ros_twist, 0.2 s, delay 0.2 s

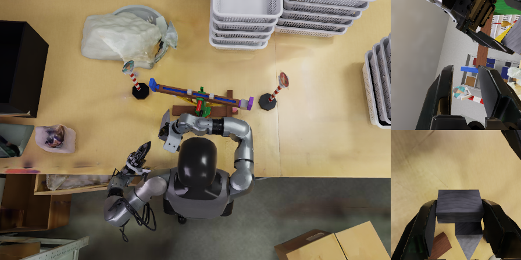R 173 147 157, -19 48 -86, 27 86 42, 44. L 129 209 200, 78 -49 39, 35 -18 -92, 25. Camera -48 9 1340, 21 2 -98, 10 -100 0

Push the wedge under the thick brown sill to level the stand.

right_twist: {linear: {x: 0.012, y: 0.015, z: 0.049}, angular: {x: 0.17, y: 0.58, z: -0.47}}
right_gripper: {position: 0.000}
left_twist: {linear: {x: 0.000, y: 0.000, z: 0.000}, angular: {x: 0.00, y: 0.00, z: 0.00}}
left_gripper: {position: 0.026}
